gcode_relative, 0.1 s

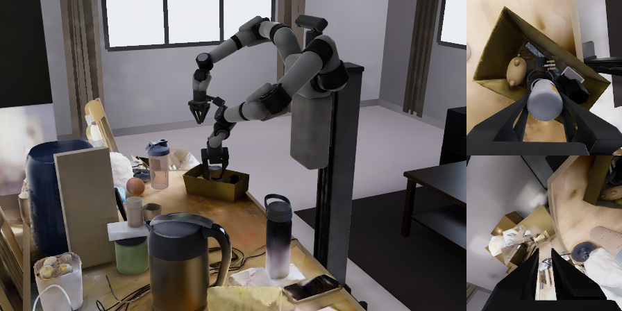R 306 -384 212, 0 1 -100, 66 75 1, 21. L 336 -82 93, -11 -24 -96, -96 26 4, 51. Camera 913 1703 845, -32 -88 -34, -94 34 0

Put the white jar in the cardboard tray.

T1 G91 G1 X0.0 Y0.0 Z0.0 A0.0 B0.0 C0.0 S21.1
T2 G91 G1 X0.4 Y-0.5 Z-1.7 A0.2 B-0.3 C0.0 S8.8
